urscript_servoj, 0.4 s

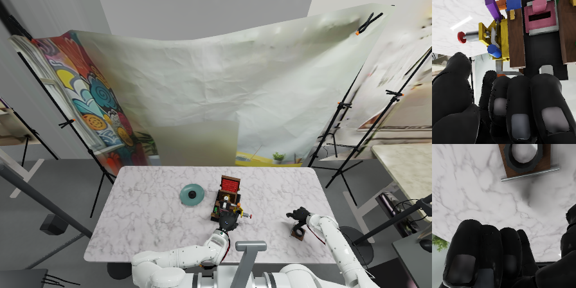R joints -115 -20 98 -94 -46 -29 16, 381 -438 111, -20 33 -92, -98 -12 17, 63, tips -6 -112 216, 14 -185 209, 12 -122 113, 25 -126 115, 25 -115 98. L joints 63 -52 -11 -126 68 52 -13, 356 -59 222, 21 -64 -74, 96 -3 30, 32, tips -16 147 191, -5 178 196, -9 130 109, -4 127 98, 8 126 85. Camera -88 66 1320, 69 -1 -73, -1 -100 1
servoj([-2.0090, -0.3505, 1.7058, -1.6481, -0.8095, -0.5125, 0.2746]) # right
rq_move(78) # right
set_thumb([-0.006, -0.112, 0.216]) # right
set_index([0.014, -0.185, 0.209]) # right
set_middle([0.012, -0.122, 0.113]) # right
set_ring([0.025, -0.126, 0.115]) # right
set_little([0.025, -0.115, 0.098]) # right
servoj([1.0920, -0.9080, -0.1962, -2.2050, 1.1802, 0.9108, -0.2244]) # left
rq_move(168) # left
set_thumb([-0.016, 0.147, 0.191]) # left
set_index([-0.005, 0.178, 0.196]) # left
set_middle([-0.009, 0.130, 0.109]) # left
set_ring([-0.004, 0.127, 0.098]) # left
set_little([0.008, 0.126, 0.085]) # left

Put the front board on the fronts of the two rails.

servoj([-2.1428, -0.3812, 1.8096, -1.4876, -1.0751, -0.5976, -0.0879]) # right
rq_move(65) # right
set_thumb([-0.008, -0.111, 0.216]) # right
set_index([0.013, -0.187, 0.210]) # right
rq_move(170) # left
set_thumb([-0.016, 0.146, 0.191]) # left
